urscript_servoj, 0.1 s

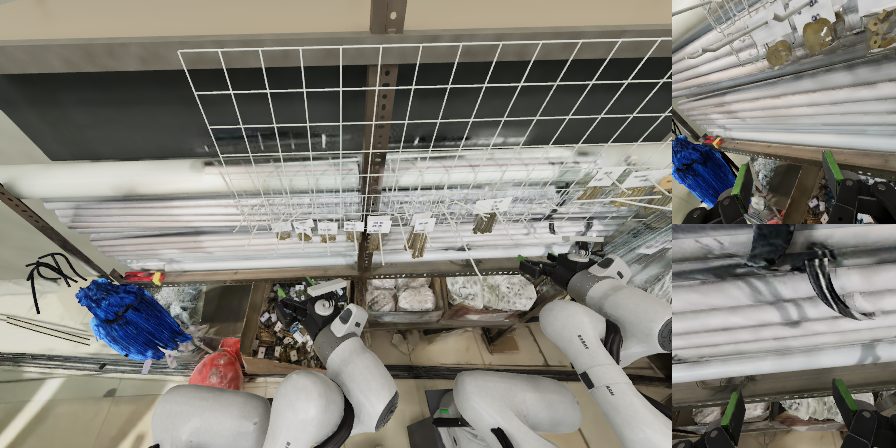R joints -8 -71 -42 -172 -13 158 -33, 348 -548 696, 84 -1 -54, 0 -100 3, 88. L joints -10 -86 -59 -159 14 117 -60, 254 161 758, 82 54 -21, 48 -83 -27, 74. Camera -75 59 1370, 66 -2 -75, -4 -100 -1
servoj([-0.1329, -1.2471, -0.7385, -3.0099, -0.2341, 2.7534, -0.5734]) # right
rq_move(0) # right
servoj([-0.1717, -1.4952, -1.0360, -2.7830, 0.2431, 2.0407, -1.0391]) # left
rq_move(39) # left

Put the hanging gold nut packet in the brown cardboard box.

servoj([-0.2318, -1.4908, -0.9992, -2.8305, 0.3338, 2.1935, -1.1393]) # left
rq_move(60) # left
